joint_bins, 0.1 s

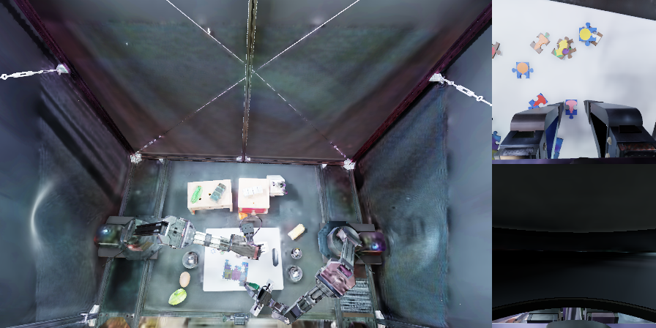R joints 47 40 16 -85 69 143, -189 -23 20, 53 78 -34, -83 56 -1, 0. L joints -8 40 -19 9 71 -114, -49 -38 23, 15 2 -99, 21 -98 1, 22. Camera -205 19 1252, 44 -2 -90, 2 -100 4

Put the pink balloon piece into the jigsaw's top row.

128 128 128 128 128 128 0 128 130 128 128 128 128 88
